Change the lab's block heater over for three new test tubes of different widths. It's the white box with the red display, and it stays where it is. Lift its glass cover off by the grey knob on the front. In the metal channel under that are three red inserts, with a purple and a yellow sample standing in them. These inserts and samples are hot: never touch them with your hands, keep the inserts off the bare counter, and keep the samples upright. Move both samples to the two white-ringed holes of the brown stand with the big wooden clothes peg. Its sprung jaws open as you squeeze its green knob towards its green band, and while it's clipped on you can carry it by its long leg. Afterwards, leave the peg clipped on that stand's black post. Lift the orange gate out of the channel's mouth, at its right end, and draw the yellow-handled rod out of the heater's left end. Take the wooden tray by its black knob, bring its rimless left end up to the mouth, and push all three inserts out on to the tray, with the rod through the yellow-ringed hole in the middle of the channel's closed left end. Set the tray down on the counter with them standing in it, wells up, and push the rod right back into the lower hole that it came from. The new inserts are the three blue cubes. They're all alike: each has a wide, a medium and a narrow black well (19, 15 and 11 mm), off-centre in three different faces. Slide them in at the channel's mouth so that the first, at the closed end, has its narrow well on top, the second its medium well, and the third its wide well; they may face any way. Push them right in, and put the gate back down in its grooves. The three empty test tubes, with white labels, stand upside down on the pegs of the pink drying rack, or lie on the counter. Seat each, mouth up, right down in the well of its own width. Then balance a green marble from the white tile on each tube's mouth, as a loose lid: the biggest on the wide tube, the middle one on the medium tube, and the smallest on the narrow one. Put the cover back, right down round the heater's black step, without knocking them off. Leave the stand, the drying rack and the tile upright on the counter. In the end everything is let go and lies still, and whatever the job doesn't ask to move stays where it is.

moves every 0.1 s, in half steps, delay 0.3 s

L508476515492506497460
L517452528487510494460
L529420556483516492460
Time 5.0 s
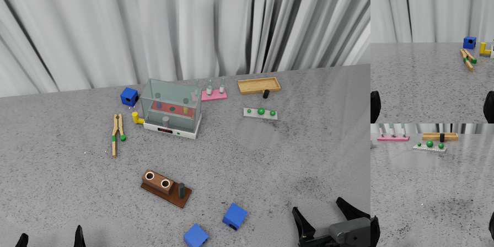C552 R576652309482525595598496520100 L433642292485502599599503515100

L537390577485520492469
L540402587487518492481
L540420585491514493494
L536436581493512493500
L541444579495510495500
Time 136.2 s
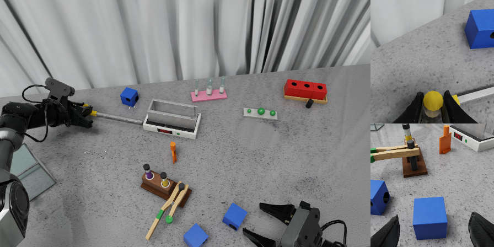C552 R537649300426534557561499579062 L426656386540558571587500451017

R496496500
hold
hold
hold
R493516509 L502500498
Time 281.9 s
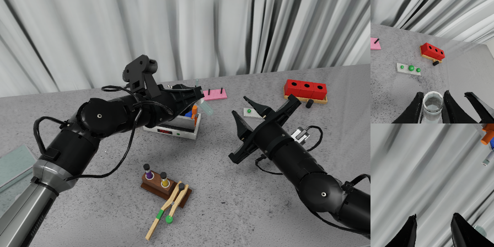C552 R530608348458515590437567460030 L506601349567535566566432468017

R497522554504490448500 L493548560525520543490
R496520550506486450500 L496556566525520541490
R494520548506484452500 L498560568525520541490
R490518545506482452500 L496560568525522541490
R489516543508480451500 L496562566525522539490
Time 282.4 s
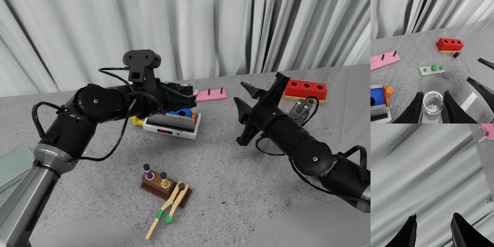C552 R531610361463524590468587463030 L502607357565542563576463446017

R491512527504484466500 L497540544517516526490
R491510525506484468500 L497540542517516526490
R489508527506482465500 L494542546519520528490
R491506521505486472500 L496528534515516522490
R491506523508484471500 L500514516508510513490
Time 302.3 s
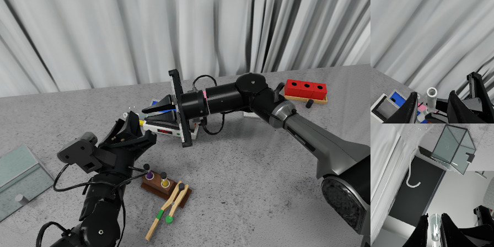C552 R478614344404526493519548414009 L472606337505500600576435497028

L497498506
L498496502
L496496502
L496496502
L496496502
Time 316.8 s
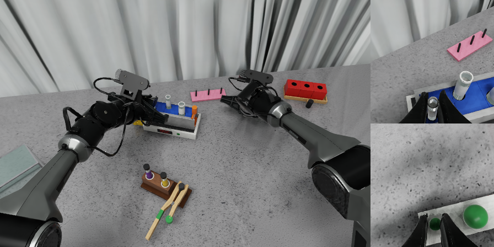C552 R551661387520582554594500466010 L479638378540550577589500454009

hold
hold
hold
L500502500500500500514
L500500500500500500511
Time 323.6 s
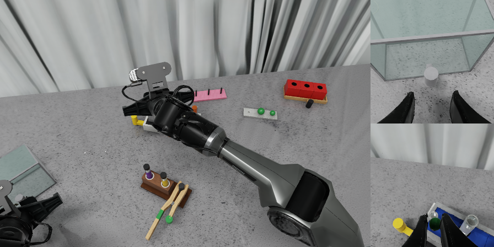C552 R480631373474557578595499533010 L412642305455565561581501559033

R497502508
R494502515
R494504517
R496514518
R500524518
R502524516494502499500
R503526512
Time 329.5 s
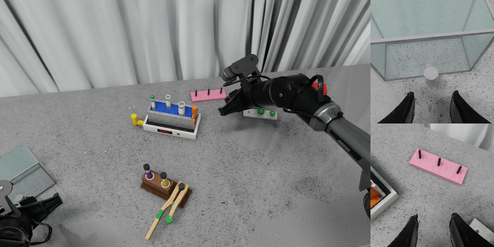C552 R534637377466573560583493556027 L412643305455565561581501559033

R546542500487494506500
R560550501485492504500
R566556502483492504500
R564560500481492506500
R557560499481492508500
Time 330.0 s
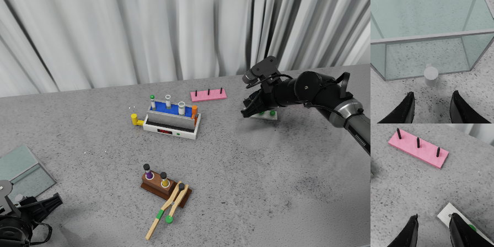C552 R548641379465575556579491561027 L412643305455565561581501559033

R532548498483494510500
R522540499484496512500
R516536500486496512500
R514534500486496512500
R508532497486498514500
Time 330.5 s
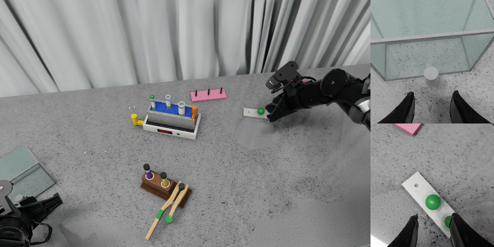C552 R565648380466580549574491567027 L412643305455565561581501559033

R500530496486498514500
R497528496488498515500
R493526495488500517500
R493526495488500517500
R491524495488500517500
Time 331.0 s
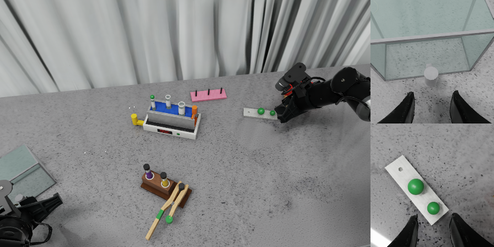C552 R572650381466582546572490569027 L412643305455565561581501559033

R490524497488500517500
R484522496488500517500
R479520493488502517500
R475520493490502517500
R473518493490502517500
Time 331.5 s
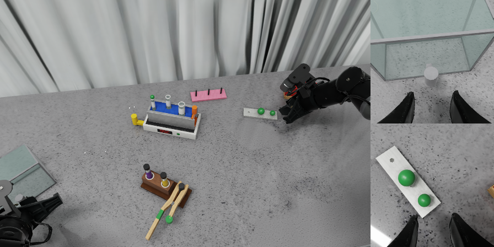C552 R575652381467583545571491570027 L412643305455565561581501559033

R475518493490502517500
R475520493490502517500
R477516493490502515500
R483512494493502511500
R489506495495500507500
R493504495
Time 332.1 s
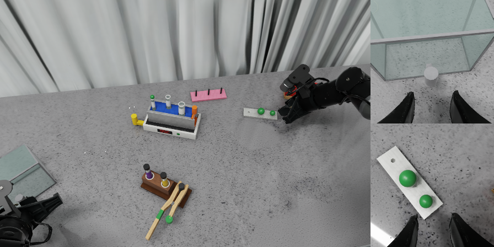C552 R574653381464583543571494570027 L412643305455565561581501559033

R497502496
hold
hold
hold
hold
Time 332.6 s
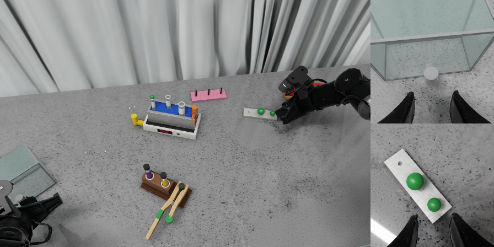C552 R572654380461582541572499570027 L412643305455565561581501559033

R495510507
R488520513
R488518513
R488516515
R490512515
R490512517
R492508513
R493508511
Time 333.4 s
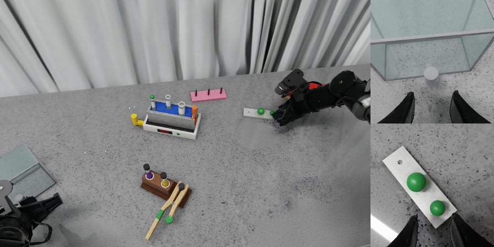C552 R570658381460583540572501570027 L412643305455565561581501559033

R493508511
R492510513
R492510513
R495506509
R497500508
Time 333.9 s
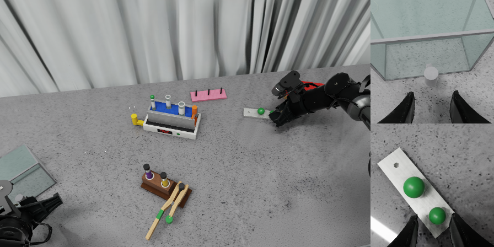C552 R569660382460583540572501570027 L412643305455565561581501559033

R497496508
R497496506
R497496506
R497496506
R498496504
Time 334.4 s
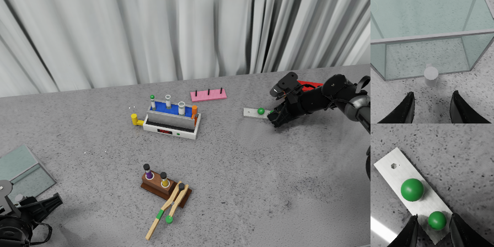C552 R569662383460583540572501570027 L412643305455565561581501559033

hold
hold
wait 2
R502498500502500500483
R502498500502500500483
R500498500500500500492
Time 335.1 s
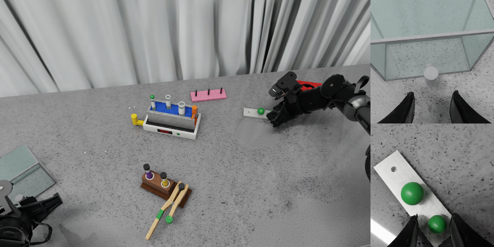C552 R568662384461582541571500570027 L412643305455565561581501559033

R500498498500502500495
R500498498500502500495
R500500498500502500495
R500498498500500500505
hold
hold
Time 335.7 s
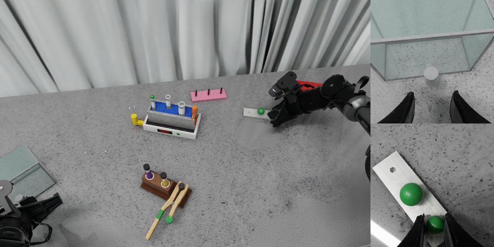C552 R568662384461582541572499570016 L412643305455565561581501559033

hold
R498472498
R498444498
R476424497502496502500
R454418494505494505500
R421420490509490507500
R399420490511486509500
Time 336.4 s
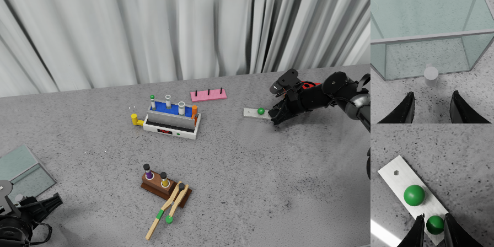C552 R568656384460582542572500569016 L412643305455565561581501559033

R384418490511484511500
R382416490512486514500
R382412490512486516500
R382410492514488516500
R382410492514488516500
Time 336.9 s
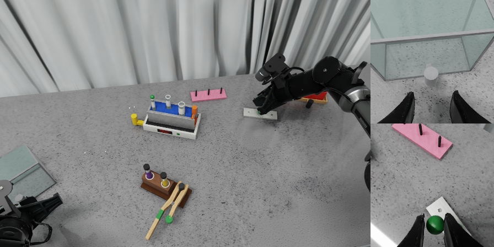C552 R550642382453578542566499575016 L412643305455565561581501559033

R380410491514488516500
R394424495512488516500
R407442499510490513500
R417460502509492511500
R443474507507496509500
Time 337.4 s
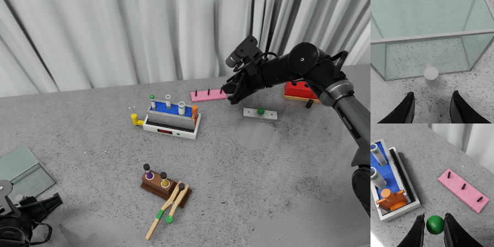C552 R524623378440568543557499582016 L412643305455565561581501559033

R439488507507494509500
R429498507509492509500
R414502508509490511500
R420512510511492511500
R434516510511492511500
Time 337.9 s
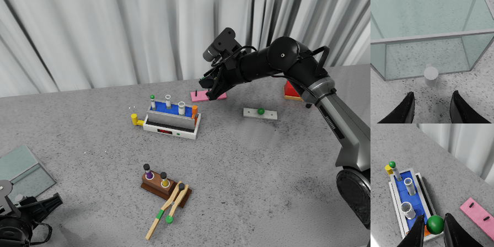C552 R511620376435565540552499585016 L412643305455565561581501559033

R450518514509496511500
R464518516507498509500
R470516514507498507500
R474510513507498507500
R478504513507500507500
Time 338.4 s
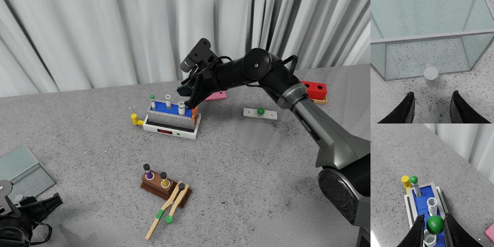C552 R497626375429561535545501589016 L412643305455565561581501559033

R484498512507502505500
R490492513507502505500
R494490513505502505500
R496488514505504505500
R496488514505504505500
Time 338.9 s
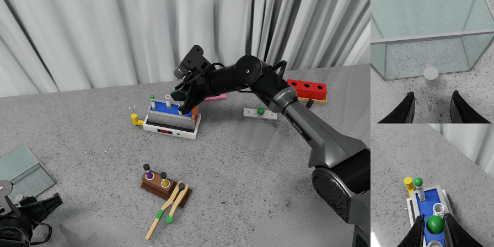C552 R494629375428560534543501590016 L412643305455565561581501559033

R496488514505504505500
R497488512505502505500
R497490508
R500498504
R500506504
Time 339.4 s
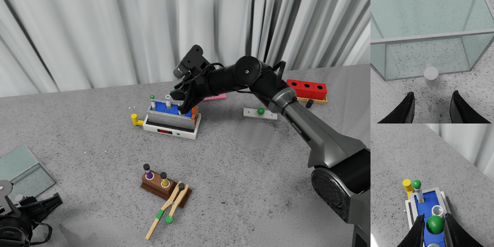C552 R494629376427559535544500590016 L412643305455565561581501559033

R502514502
R502520500
R502520498
R502512498
R502508498
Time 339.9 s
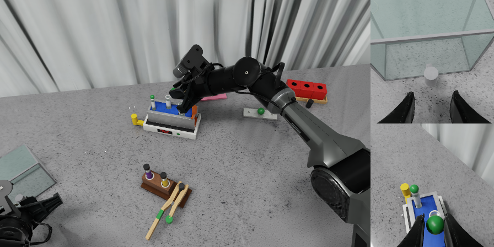C552 R493630377426557537544499590016 L412643305455565561581501559033

R502504498
R502506498
R502506498
R502504496
R502504498
hold
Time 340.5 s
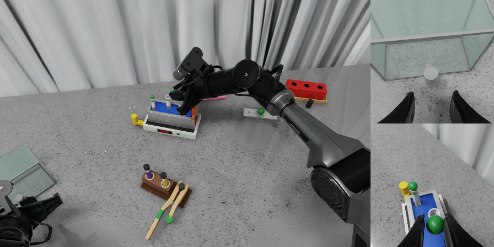C552 R493631377426557537544499590016 L412643305455565561581501559033

hold
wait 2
R491498505
R483498508
R479498509
R479506508
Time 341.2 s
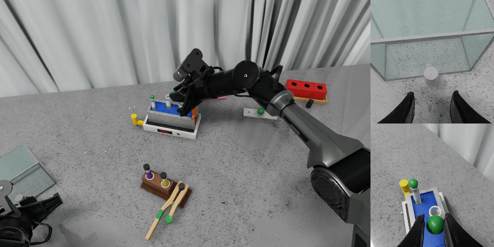C552 R493632377427557537544499590016 L412643305455565561581501559033

R479508504
R481510504
R486506500
R492508499
R494512497
